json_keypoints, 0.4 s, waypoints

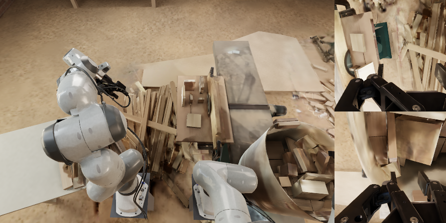R 86 -669 411, 38 3 -93, -5 100 1, 38. L 440 281 298, -8 -52 -85, 14 84 -53, 80. Camera -153 -11 1127, 51 3 -86, 3 -100 -2
{"right": {"points": [40.3, -672.3, 522.4, 87.3, -698.3, 411.1, 84.1, -640.2, 411.5]}, "left": {"points": [448.8, 343.5, 400.5, 446.6, 322.9, 272.2, 432.8, 239.2, 324.7]}}

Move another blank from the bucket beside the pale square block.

{"right": {"points": [26.2, -695.6, 481.0, 75.4, -719.5, 370.3, 69.2, -661.6, 370.3]}, "left": {"points": [449.0, 344.1, 400.3, 446.7, 322.9, 272.0, 432.9, 239.2, 325.2]}}
